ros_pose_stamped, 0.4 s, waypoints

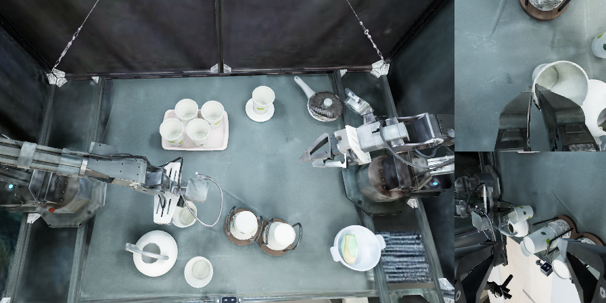R 0 -189 274, 0 77 -64, -1 -64 -77, 61. L -52 114 100, -13 -33 -94, -99 15 8, 1. Camera -175 9 838, 34 -2 -94, -4 -100 1
right_pose: {position: {x: -0.0003, y: -0.1891, z: 0.2743}, orientation: {x: -0.906, y: 0.007, z: 0.001, w: 0.422}}
right_gripper: {position: 0.0607}
left_pose: {position: {x: -0.0522, y: 0.1139, z: 0.0996}, orientation: {x: 0.648, y: -0.740, z: 0.084, w: 0.159}}
left_gripper: {position: 0.0009}

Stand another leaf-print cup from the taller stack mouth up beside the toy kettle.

right_pose: {position: {x: -0.0003, y: -0.1852, z: 0.2753}, orientation: {x: -0.908, y: 0.007, z: 0.002, w: 0.420}}
right_gripper: {position: 0.0610}
left_pose: {position: {x: -0.0514, y: 0.1188, z: 0.0903}, orientation: {x: 0.646, y: -0.744, z: 0.078, w: 0.151}}
left_gripper: {position: 0.0000}
